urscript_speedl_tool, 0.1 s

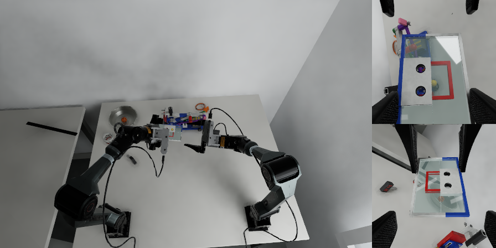R 10 800 495, -95 16 26, 11 -59 80, 91. L -105 784 498, 44 75 50, -11 60 -79, 72. Camera 1029, 0 82 57, 100 1 0

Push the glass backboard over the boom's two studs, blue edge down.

speedl(in_tool([-0.007, -0.007, 0.068, 0.00, 0.00, 0.00]), a=5) # right
rq_move(8) # right
speedl(in_tool([-0.002, 0.000, 0.004, 0.00, 0.00, 0.00]), a=5) # left
rq_move(170) # left
